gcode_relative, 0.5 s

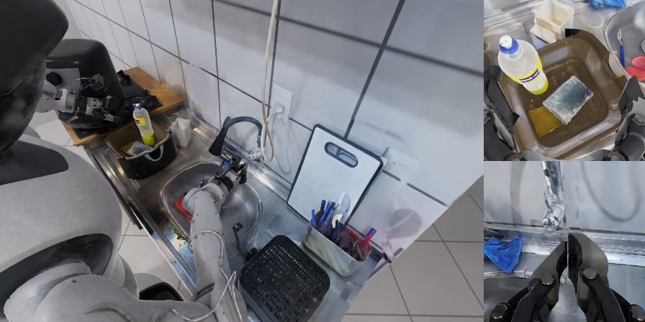R 557 15 147, 97 19 -11, 19 -98 -8, 0. L 319 506 258, 82 -29 -49, -34 -94 0, 106. Camera 127 -417 809, 48 50 -72, 73 -69 1

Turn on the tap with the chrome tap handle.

T1 G91 G1 X25.6 Y4.4 Z6.7 A2.1 B-4.3 C-2.5 S0.0
T2 G91 G1 X0.0 Y0.0 Z0.0 A0.0 B0.0 C0.0 S105.6
